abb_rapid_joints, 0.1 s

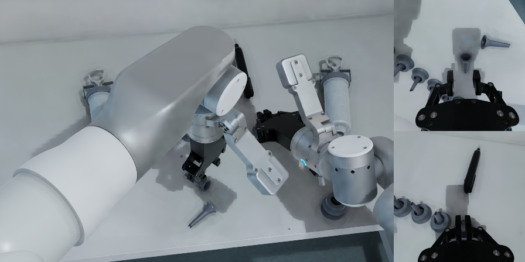R joints 54 23 -65 -61 63 22 -11, 690 -99 45, 80 31 -52, 36 -93 0, 6. L joints -89 -2 106 -38 -7 -3 -73, 574 11 73, 13 -4 -99, -74 66 -13, 28. Camera 110 57 802, 59 -4 -81, -6 -100 0
T_ROB_R: MoveAbsJ [54.0,23.0,-64.8,-60.8,62.7,22.1,-11.4], vmax, fine, tool0;
T_ROB_R: g_MoveTo 5.7;
T_ROB_L: MoveAbsJ [-89.0,-1.9,106.1,-37.9,-7.2,-2.6,-72.5], vmax, fine, tool0;
T_ROB_L: g_MoveTo 27.9;

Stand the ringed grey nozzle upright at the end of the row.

T_ROB_R: g_MoveTo 43.3;
T_ROB_L: MoveAbsJ [-88.9,-2.3,106.0,-37.1,-7.5,-2.6,-73.0], vmax, fine, tool0;
T_ROB_L: g_MoveTo 34.1;
